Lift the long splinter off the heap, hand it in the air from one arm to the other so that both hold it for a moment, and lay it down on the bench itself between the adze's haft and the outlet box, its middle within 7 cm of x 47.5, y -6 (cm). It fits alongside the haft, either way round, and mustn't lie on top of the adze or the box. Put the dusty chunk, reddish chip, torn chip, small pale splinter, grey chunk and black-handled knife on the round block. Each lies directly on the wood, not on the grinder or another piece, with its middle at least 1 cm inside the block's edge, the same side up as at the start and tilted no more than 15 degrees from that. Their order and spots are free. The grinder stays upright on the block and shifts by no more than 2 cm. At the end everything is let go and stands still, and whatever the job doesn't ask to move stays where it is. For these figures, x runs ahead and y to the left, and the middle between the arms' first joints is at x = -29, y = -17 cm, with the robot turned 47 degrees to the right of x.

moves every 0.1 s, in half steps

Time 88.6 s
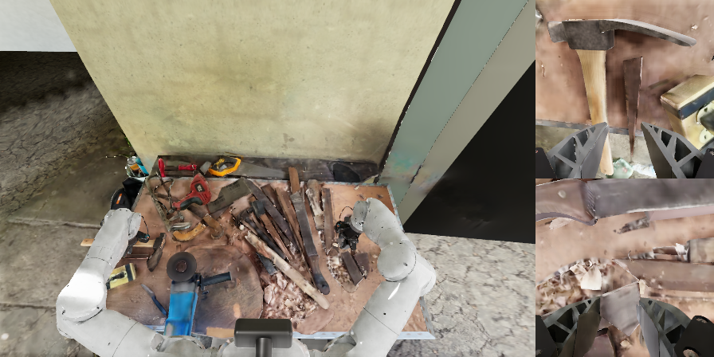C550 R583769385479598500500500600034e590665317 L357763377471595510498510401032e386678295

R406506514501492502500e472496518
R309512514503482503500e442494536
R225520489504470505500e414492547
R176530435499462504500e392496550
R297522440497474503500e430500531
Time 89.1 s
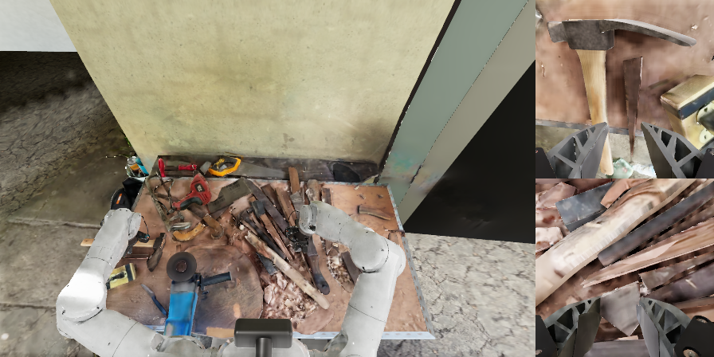C550 R528773382477597498482498598034e572664326 L357763377471595510498510401032e386678295

R298524398496470501500e425506527
R247528338499462498500e394510528
R306518357494464502500e416508521
R353514340496466499500e422512513
R345512296501460496500e402516509
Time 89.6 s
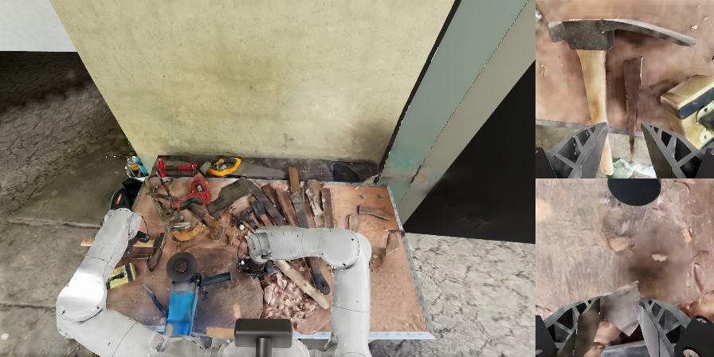C550 R486778355480598494461497592034e555666331 L357763377471595510498510401032e386678295

R386508331494464500500e426514505
R429500359497472499500e441512500
R438496360501472497500e441512498
R450496367496472501500e449512498
R483498449500490500500e483506499
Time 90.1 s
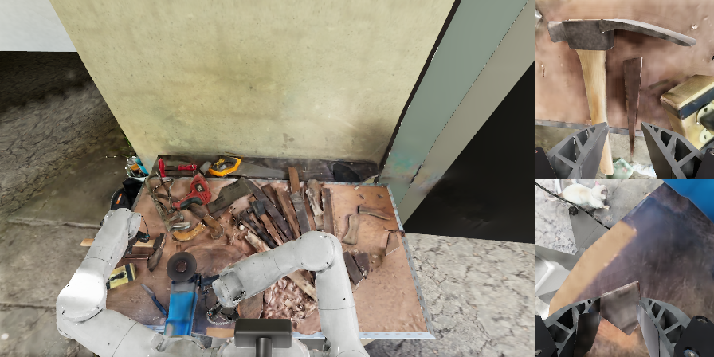C550 R464778314484598487437500577034e537669331 L357763377471595510498510401032e386678295

R496500489
hold
hold
hold
R500508500
R500516500
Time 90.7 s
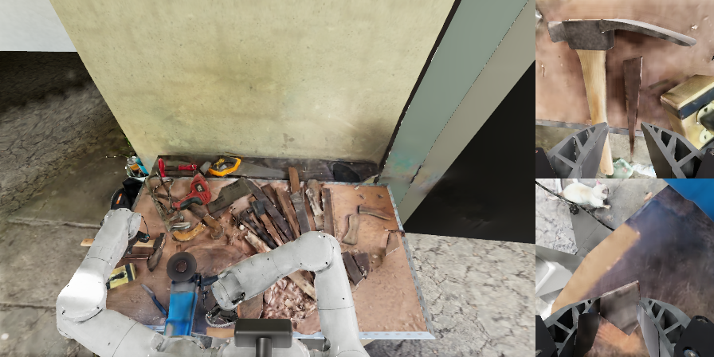C550 R464779313485598487436500577034e536670331 L357763377471595510498510401032e386678295

R500516500
R499512498
R500510500e487490494
R500506500501500502517e489488493
R502502506502500499517
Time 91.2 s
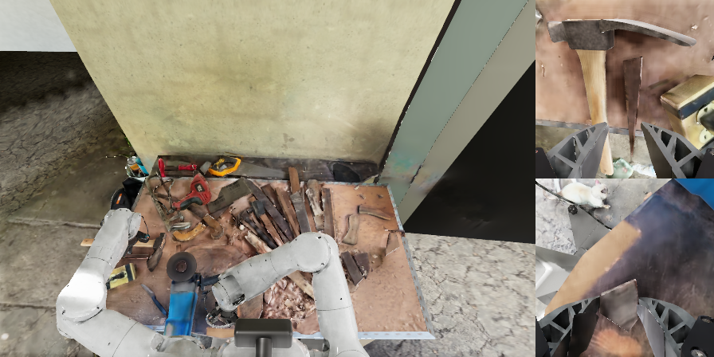C550 R464782313484598487436500577044e535670331 L357763377471595510498510401032e386678295

R501500502500500500511
hold
hold
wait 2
R500488500
R500476500
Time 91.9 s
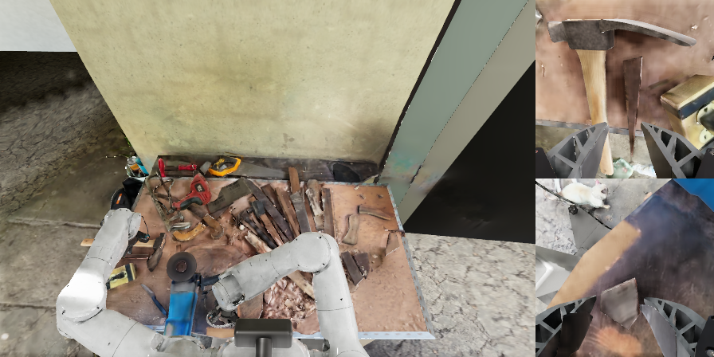C550 R464780313484598487436500577050e535669331 L357763377471595510498510401032e386678295

R500470500
R500470500500500500494
R500470500500500500494
R500480500500500500495
R500492500
